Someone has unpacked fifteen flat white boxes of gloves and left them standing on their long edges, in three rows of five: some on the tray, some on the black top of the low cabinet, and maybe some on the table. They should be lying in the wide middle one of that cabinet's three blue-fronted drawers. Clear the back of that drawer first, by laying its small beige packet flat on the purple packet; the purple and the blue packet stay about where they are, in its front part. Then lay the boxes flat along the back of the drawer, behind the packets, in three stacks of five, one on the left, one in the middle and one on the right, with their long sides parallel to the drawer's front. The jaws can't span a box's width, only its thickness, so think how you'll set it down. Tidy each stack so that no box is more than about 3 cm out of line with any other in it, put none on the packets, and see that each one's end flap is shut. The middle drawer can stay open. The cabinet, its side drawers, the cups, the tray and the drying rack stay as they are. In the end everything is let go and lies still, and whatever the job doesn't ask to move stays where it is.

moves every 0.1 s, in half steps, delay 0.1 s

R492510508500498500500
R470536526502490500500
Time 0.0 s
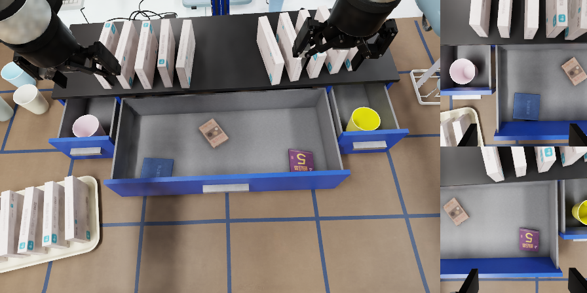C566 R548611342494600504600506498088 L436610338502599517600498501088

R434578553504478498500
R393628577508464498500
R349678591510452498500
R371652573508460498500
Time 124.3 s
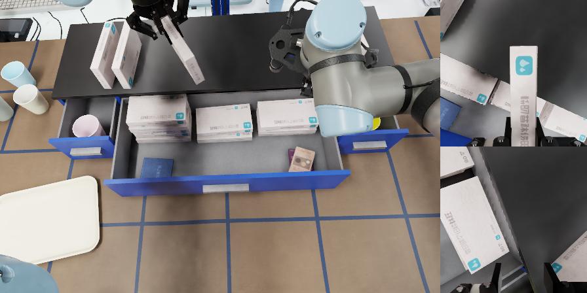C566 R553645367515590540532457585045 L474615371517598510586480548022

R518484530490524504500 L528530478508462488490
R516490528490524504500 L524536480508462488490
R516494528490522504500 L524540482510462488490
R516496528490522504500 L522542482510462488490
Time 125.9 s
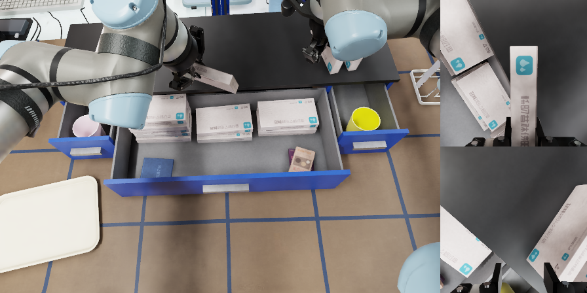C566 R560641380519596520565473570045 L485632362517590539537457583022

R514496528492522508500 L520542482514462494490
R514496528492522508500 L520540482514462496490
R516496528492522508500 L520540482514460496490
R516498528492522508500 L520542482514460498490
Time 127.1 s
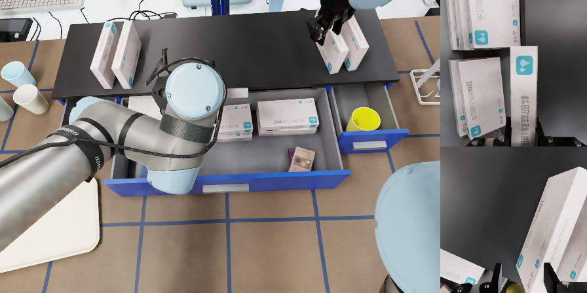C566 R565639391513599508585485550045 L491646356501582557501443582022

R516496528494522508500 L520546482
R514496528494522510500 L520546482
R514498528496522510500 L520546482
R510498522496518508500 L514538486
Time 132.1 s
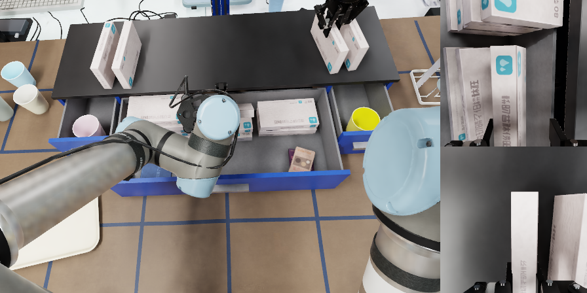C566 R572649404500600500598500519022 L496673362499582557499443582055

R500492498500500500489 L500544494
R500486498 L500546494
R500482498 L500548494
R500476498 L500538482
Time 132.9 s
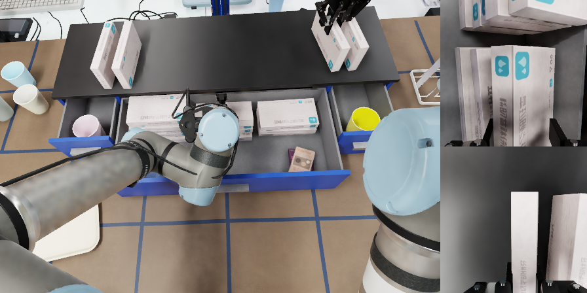C566 R572647403500600500598500519022 L496681359499582557499443582055

R500456498 L501456444
R500424498 L501416426
R482402462502486494490 L501370434494516500491
R461390424504470486490 L504338448488532500491
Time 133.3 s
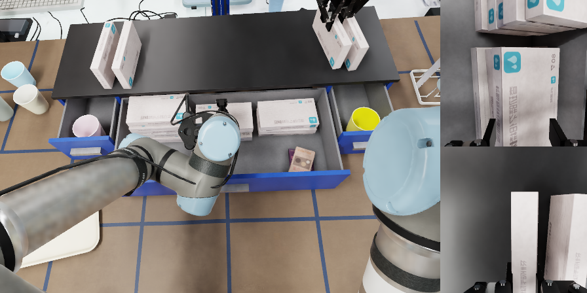C566 R572642403500600500598500519022 L496677353499582557499443582055

R443388391506454480490 L470342492484546502491
R449414402506460484490 L468378506486540502490
R445416390506454482490 L436392539484546502500
R441414383508452480490 L415402559482550504500
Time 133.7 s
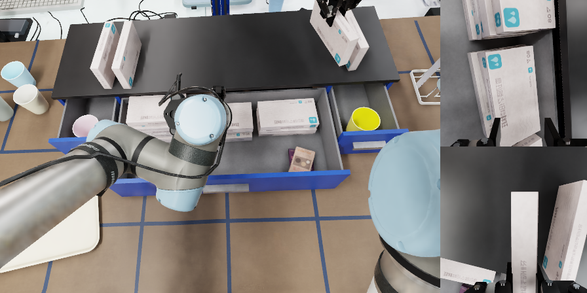C566 R567630394506600502594494533022 L495660351507585552512448584046

R435406369510446478490 L393400575480556504500
R447424394510456482490 L411420563484544504500
R445420388512454482490 L403418569484548504500
R441418383512450482490 L397414573484550506500
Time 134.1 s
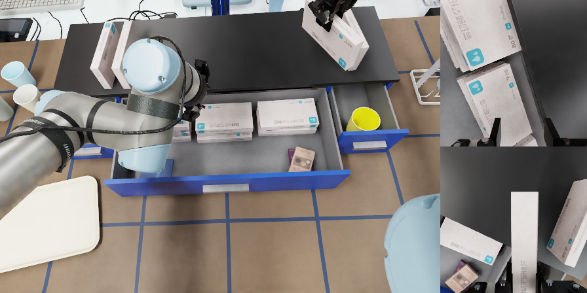C566 R560620380513599508585485551022 L484650358515589543530455584045

R451446402512454484490 L407430565486546506500
R461474422510460486490 L420448555488542506500
R474504446510466490490 L436468543488536506500
R484522464508474492490 L450484532490532506500
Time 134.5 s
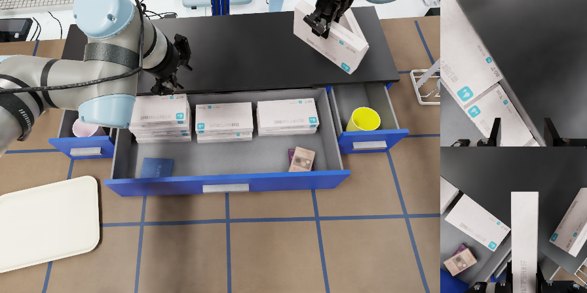C566 R554613369517597515573477564022 L473641366520592534547461579045

R488532474508476492490 L458490528490530506500
R490536478508478492490 L460494526492528506500
R490540480508478492490 L462496526492528506500
R492540480508478494490 L464496524492528506500
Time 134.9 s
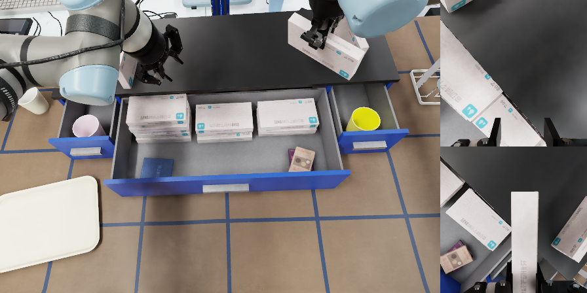C566 R552617365519596520565473571022 L467640370521594528558465574045

R492540480508478494490 L464498524492528506500
R492540480508478494490 L462498524492528506500
R490542480508476494490 L462498526492528506500
R490540482508478494490 L464498524492528508500
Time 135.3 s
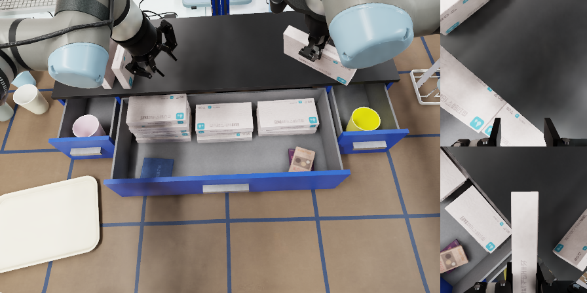C566 R551622363519595525558469575022 L463639374522595522567469568045

R490540482508478494490 L464496524492528508500
R492542482508478494490 L462496524492528508500
R492542482508478494490 L462496526494528508500
R492540482508478496490 L462498524494526508500
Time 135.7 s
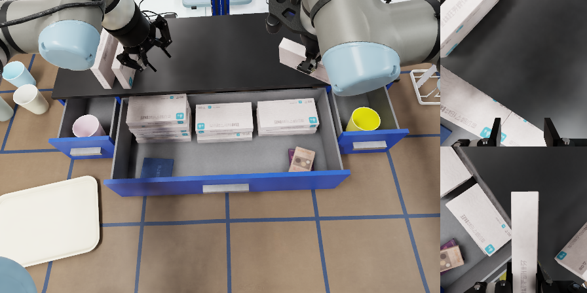C566 R550627361519594530550465579022 L459639377521596517575473560045

R492540482508478496490 L462498526494526508500
R490540482508478496490 L462498524494528508500
R490542480508478496490 L462498526494528510500
R490542480508478496490 L462498524494528510500
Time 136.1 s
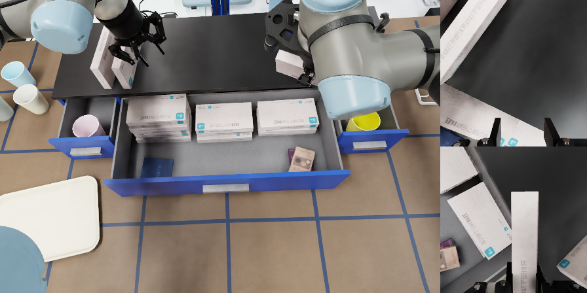C566 R549632359517592534542462582022 L454639380520597512582477552045

R490542480508478496490 L462498524494528510500
R490542482510478496490 L462498524496528510500
R490542482510478496490 L462496526496528510500
R490540482510478496490 L462496524496526508500
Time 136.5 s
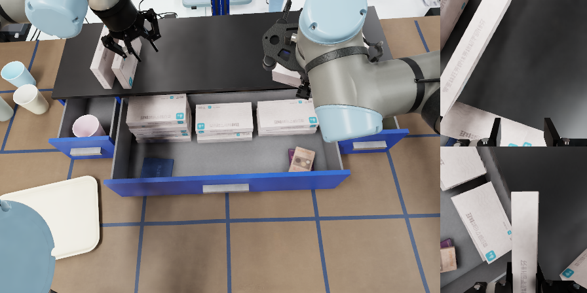C566 R548638358516591539534458584022 L450639383517598508589481542045

R490540482510478496490 L462496526496526510500
R490542482510478496490 L462498526496528510500
R490542480510478498490 L460498526496528510500
R490542482508478498490 L462498524496528510500
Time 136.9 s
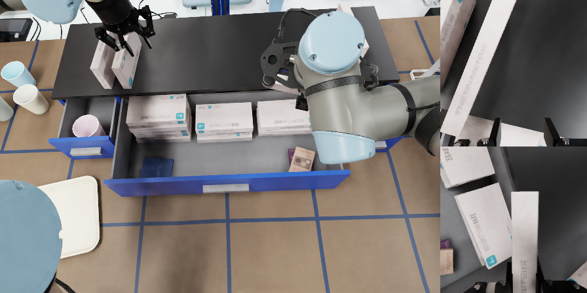C566 R547643356513589544526454585022 L445638387514599505594485532045

R490542484508478498490 L462498524496528510500
R492540488508478498490 L464498524496526510500
R494540492508480498490 L464498522498526510500
R494536494508480498490 L466498522498524508500
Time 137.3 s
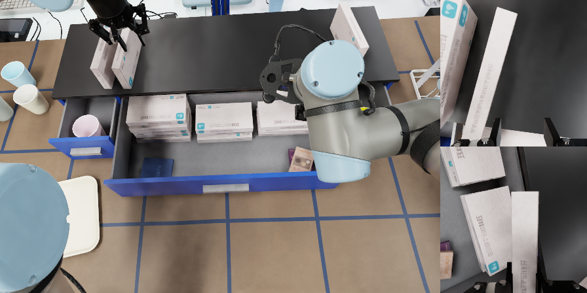C566 R545648354510587548518451585022 L441638390510599502597490521045

R496534496508484498490 L470498518498520508500
R496532500506484498490 L474498518498518506500
R498528504506486498490 L476498516498516506500
R498526506506488500490 L478498514500516506500
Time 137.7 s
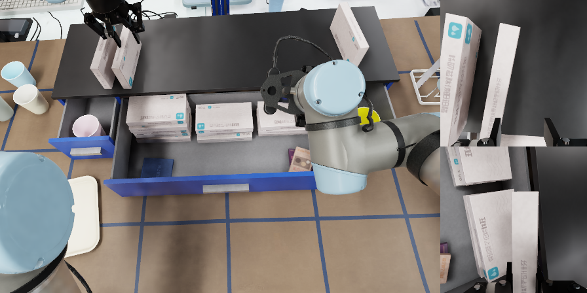C566 R545652354507586551511448585022 L437638392507600501599493512045

R498522508504488500490 L480498512500514506500
R498520508504490500490 L480498512500514506500
R498518508504490500490 L482498510500512504500
R500518506504490500490 L484498508498512504500
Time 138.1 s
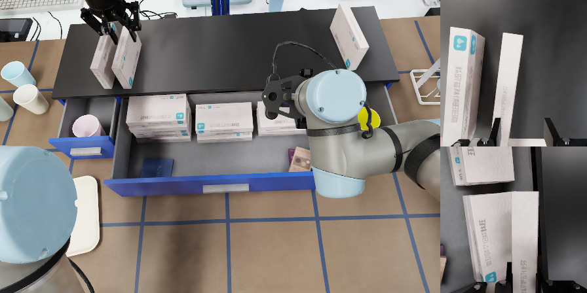C566 R544655355504584553507446584022 L435638394505600500600495506045

R500516506504492500490 L486498508498510504500
R500514504502492498490 L488498506498510504500
R500512504502494498490 L488498506500508504500
R500510504 L490500504500506502500
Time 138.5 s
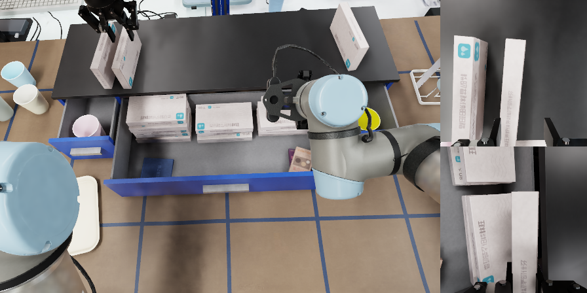C566 R544657356502584555504445583022 L433638395503600500600497501045

R500510504502496500490 L492500504
R500508504 L492500504500504502500
R500508502502496500490 L492498504
R500508502 L492498504500506502500
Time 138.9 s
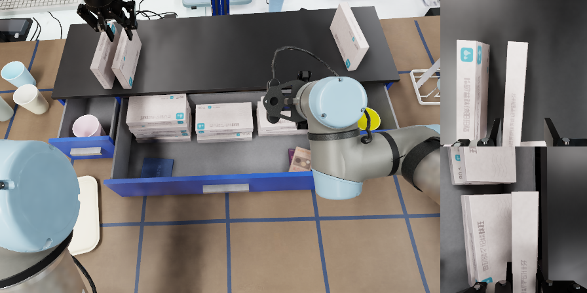C566 R544658356502583556502444583022 L432638396503600500600497499045

R500508502502496500490 L494498504500506502500
R500508502 L494500504500506502500
R500508504502494500490 L494500504500506502500
R500508504 L492500504
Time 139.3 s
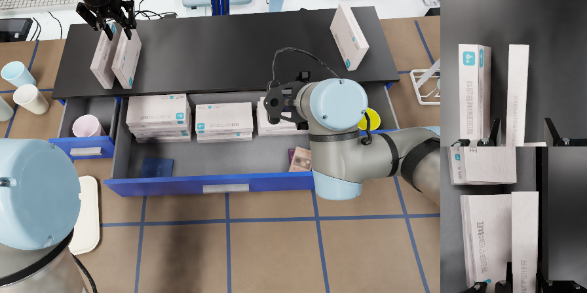C566 R544658357501583556501444583022 L431637397502600500600498497045

R500508504 L492500502500504502500
R500508502 L492498502498504502500
R500508502502496500490 L492498502498504504500
R500506502 L494498502
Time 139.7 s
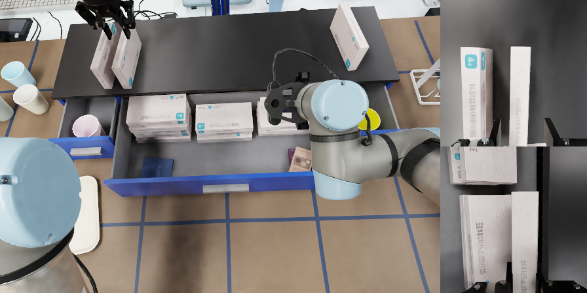C566 R544659358500582557500443582022 L430638397501600500600499495045

R500504500 L496500502
R500504500
hold
hold
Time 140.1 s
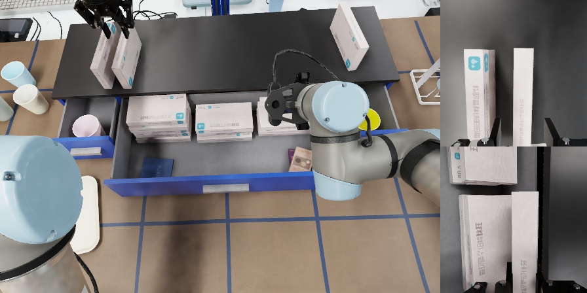C566 R544660358499582557499443582022 L430637398500600500600500494045

hold
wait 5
R500508506 L500512500
R500518514 L500524500502502498500
R498528520 L500534500
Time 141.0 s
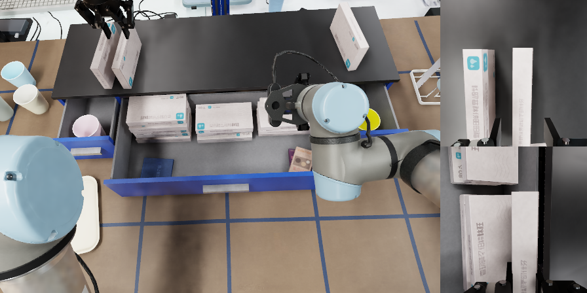C566 R544661358499582557499443582022 L430638398500600499600500494045

R498532526 L500542498
R498536528 L500542498
R498536530 L498544498
R500528522 L498546500
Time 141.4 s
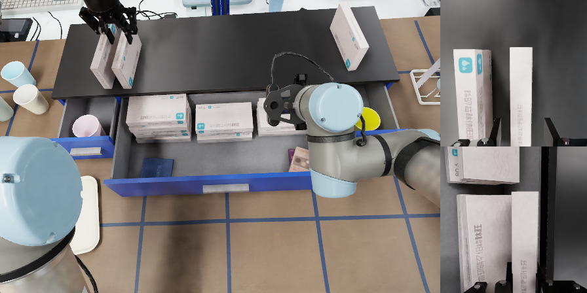C566 R544664360499582557499443582022 L430643398500600500600500493045

R500518516 L498546500500502500500
R500510510500500500534 L498532500500502500465
R500504506500500500534 L498520500500500500465
R500502504500500500534 L496508500500500500465
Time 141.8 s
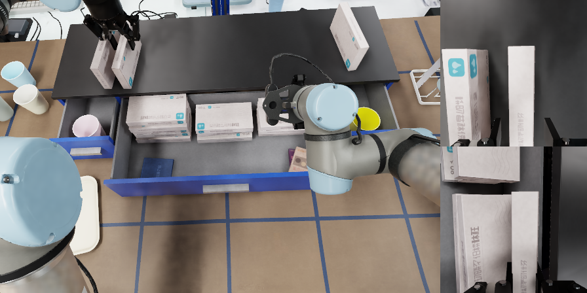C566 R544667362499582557499443582021 L430648398500600500600500492045

R500500502500500500534
R500512500500500500527 L496500500500500500477
R500524500500500500511 L496498500500500500488
R500534498 L496496500500500500488
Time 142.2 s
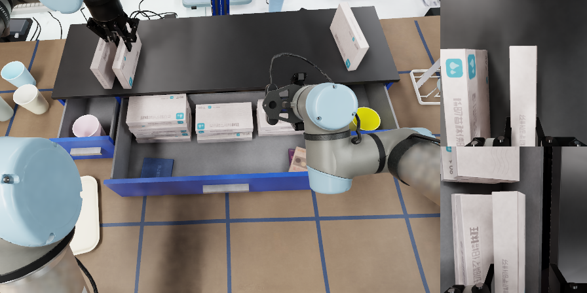C566 R544668363499582557499443582055 L430648398500600500600500492022

R500542496 L496496500500500500488
R500546496 L496488500
R500548494 L498478500
R500538484 L498470500
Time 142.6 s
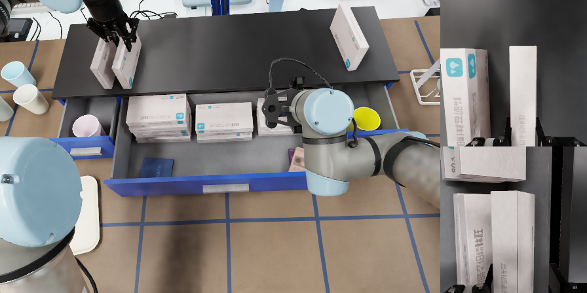C566 R544672363499582557499443582055 L430648397500600500600500492022

R500526472 L498464500
R500514462 L498462500
R500508454 L498460502
R500500462 L498468502
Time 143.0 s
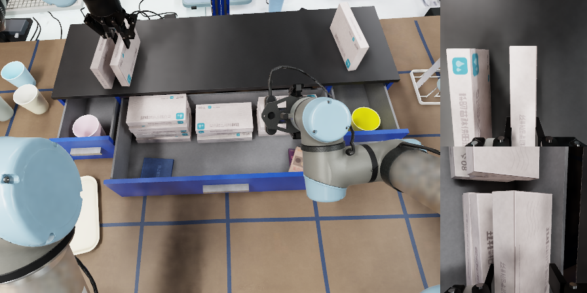C566 R544676360499582557499443582055 L430645397500600500600500492022

R500498472 L498468502
R500498484 L498468500
R500470470 L532448476500484494490
R502444456 L566430451500468490490
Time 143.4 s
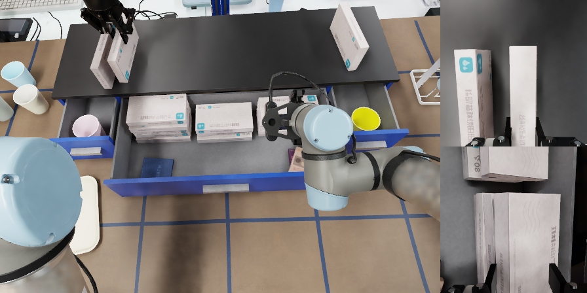C566 R544676357499582557499443582055 L430641397500600500600500492022

R516404478 L599412429500452484490
R530374508 L623398413502442480490
R528392518500500500495 L599422429502454484490
R538378542494514500495 L603418425502452482490
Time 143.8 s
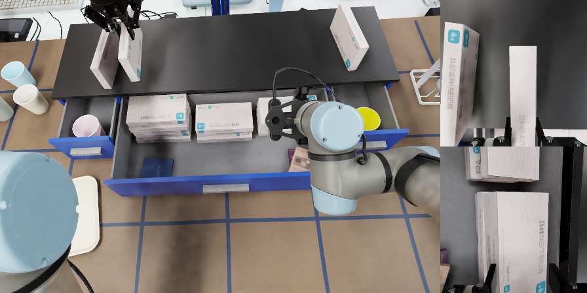C566 R546666354499582557499443582055 L440632391506600501599494509022

R546368554486530500495 L609416421504450482490
R544392554484536500490 L595438431504454482490
R542418548484538500500 L579462443506458484490
R536446540486536502500 L562488457504464486490
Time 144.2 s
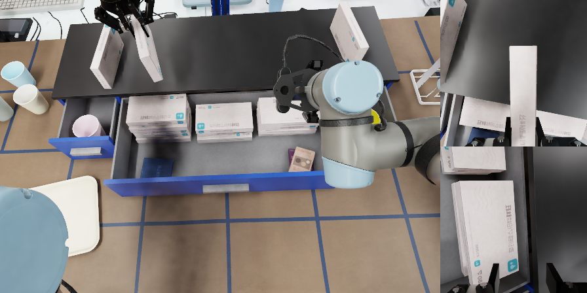C566 R550652360504584554506446584050 L452623382513599504595487528022

R530468536486532502500 L548506466504468488490
R528482534488530502504 L540516472504470490490
R528488532488530502505 L538520474506472490490
R526492532488530502505 L536522474506472492490
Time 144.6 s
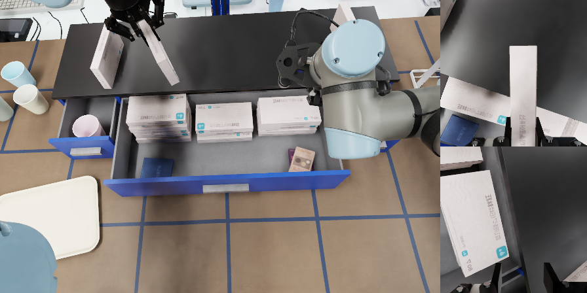C566 R554647364510587548519451585045 L459623377517598507589482541022

R526492532488530504505 L536524476506472492490
R526494532488530504500 L536524476506472492490
R526494532488528504500 L536524476506472492490
R526494532488528504500 L534524476506474490490
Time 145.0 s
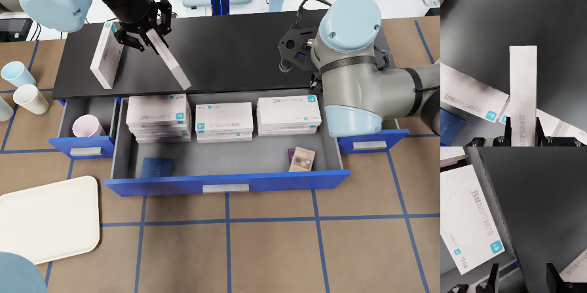C566 R557646368515590542530456584050 L463626374519598512583478551022

R526494532488528504500 L534524476506474490490
R526494532488528504500 L534524476506474492490
R526494532488530506500 L534524476506472492490
R526494532488530506500 L536524476508472492490
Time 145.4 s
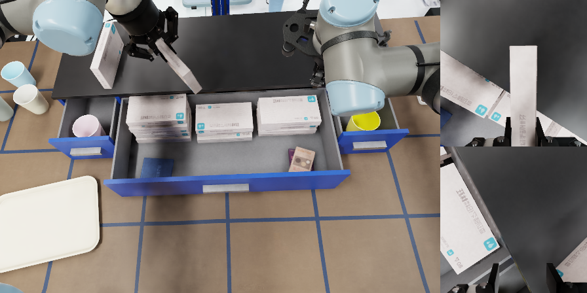C566 R560645372518592536540460582050 L467629372521596516576474559022

R526492532490530506500 L534524476508472492490
R526492532490530506500 L534524476508472492490
R526492532490528506500 L534524476508474492490
R526494532490528506500 L534524476508474494490
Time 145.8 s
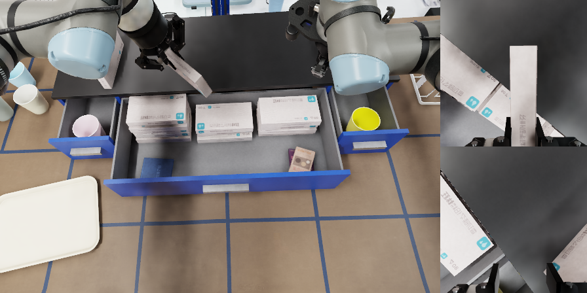C566 R563644376519594529551465578050 L471632369522595521568469567022

R526494532490528508500 L534524476508474494490
R524494532490528508500 L534524476508472494490
R524494532490530508500 L534524476508472494490
R524494532490530508500 L534524476508472494490
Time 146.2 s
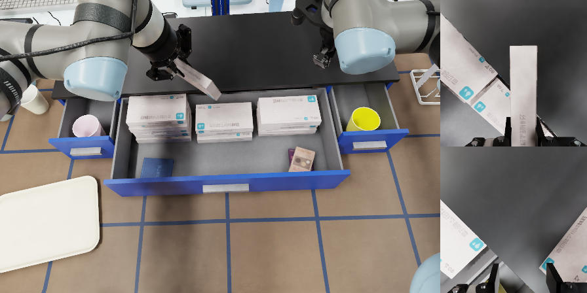C566 R567644380519595523561470573050 L476635366522594527559466573022

R524494532490530508500 L534524476508472494490
R524494532490530508500 L534524476508472494490
R524494532492528510500 L532524476510472494490
R524494532492528510500 L532524476510474494490
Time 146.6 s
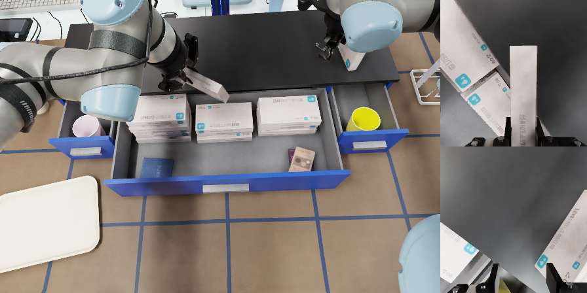C566 R569643383519597517571474566050 L480639363520593532550462578022

R524494532492528510500 L532522476510474494490
R524494532492528510500 L532522476510474496490
R524494532492530510500 L534522476510472496490
R524494532492530510500 L534524476510472496490
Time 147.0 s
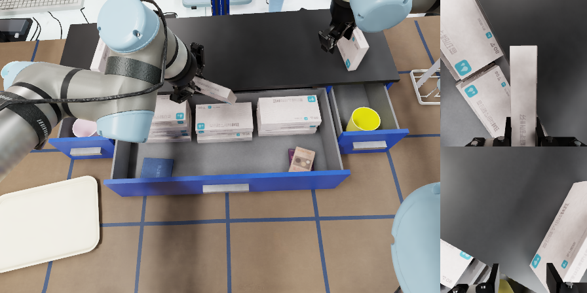C566 R572642387516598512579479558050 L484642360519591538540458581022

R524494532492530510500 L534524476510472496490
R524494532494528510500 L532524476510472496490
R524492532494528510500 L532524476510472496490
R524492532494528510500 L532526476510472496490
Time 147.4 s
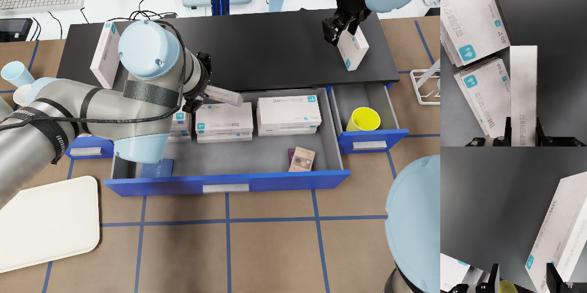C566 R575641391514599508586484548050 L488645358515589543530454584022

R524492532494528510500 L532526476510474496490
R524494532494530512500 L532528478510474498490
R524494532494528512500 L530530482510474498490
R524494530496528512500 L528530484508474498490
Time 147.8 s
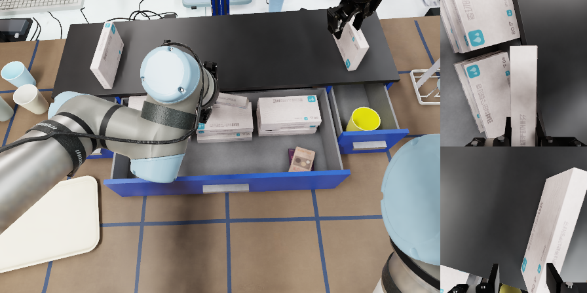C566 R578640395510599504592489538050 L492648355511587548520450584022

R522496528496526510500 L526530486508476498490
R518496524496522508500 L522526488508478498490
R516496522496520508500 L516526496506482500490
R516496520498516506500 L512524502506484500490
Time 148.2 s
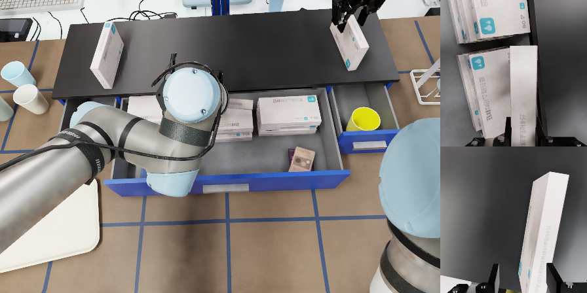C566 R581639399506600502596494528050 L495651353507585552511447584022

R514498518498514506500 L506524506506486500490
R514498518498512506500 L504522508504488500490
R512498516498510504500 L502520510504490500490
R510498514498510504500 L502518510504490500490
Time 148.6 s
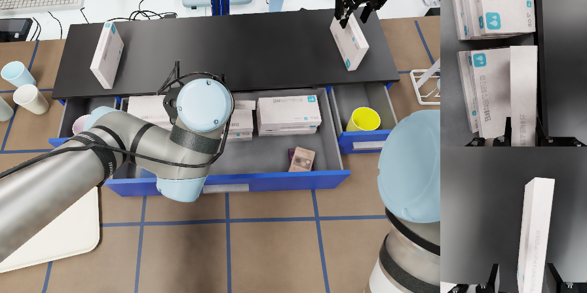C566 R582638401504600501597496522050 L496654353504584554506445584022

R510498512498508504500 L502516510504492500490
R508498512498508504500 L502514508504492500490
R508500510500508504500 L502512508502492500490
R508500510500506502500 L500510508502494500490
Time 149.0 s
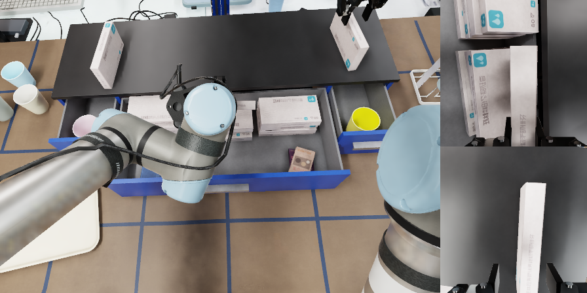C566 R584638402502600500598498519050 L496656354501583556503444583022

R506500508500506502500 L500510508502494500490
R506500508 L500508508
R506500506498504502500 L500508506502496498490
R506500506498504502500 L500506506502496498490
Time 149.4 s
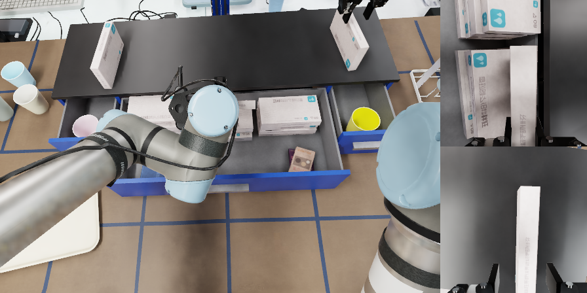C566 R584638404501600500599499516050 L496658355500583556501444583022

R504500506 L502506506
R504500506498504502500 L500506504502496500490
R504500504 L500506504
R504502504 L500504504
